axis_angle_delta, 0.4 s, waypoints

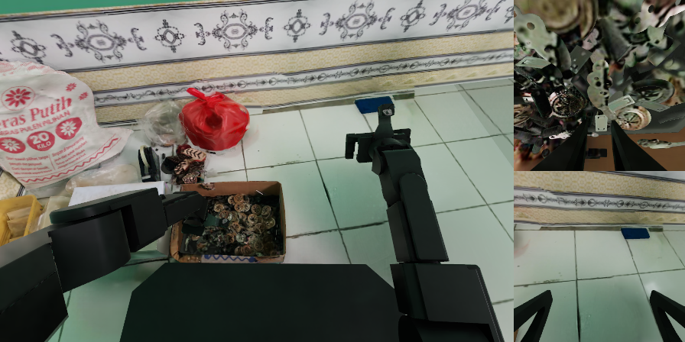R 611 -277 352, 85 -10 -52, -1 -99 17, 99. L 456 237 45, 2 24 -97, -99 10 0, 24. Base. Camera 218 25 835, 50 0 -86, 1 -100 1

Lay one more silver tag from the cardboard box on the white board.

right position: 0.0 0.0 -0.1; rotation: 0.48 -0.87 0.07 0.3; gripper: 9.9
left position: 0.0 0.1 -0.2; rotation: 0.41 0.84 -0.36 0.4; gripper: 1.7
base: 0.0 0.0 -0.1
